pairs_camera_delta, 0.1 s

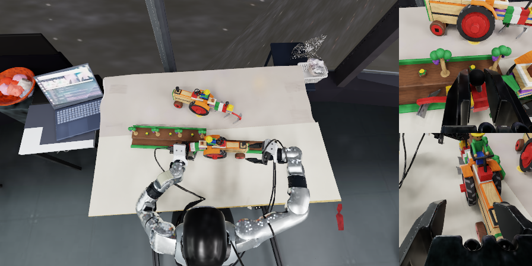R 211 82 859, -86 -2 50, 25 -88 39, 54. L -65 49 945, 18 -71 68, 98 14 -11, 17. Camera 1031, -2 -37 -93

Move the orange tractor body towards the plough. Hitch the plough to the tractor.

R: position x=+22 y=+9 z=-12 rotation rx=+4.0 ry=-1.0 rz=+6.0 grip=+1 | L: position x=+0 y=+0 z=+0 rotation rx=+0.0 ry=+0.0 rz=+0.0 grip=-15
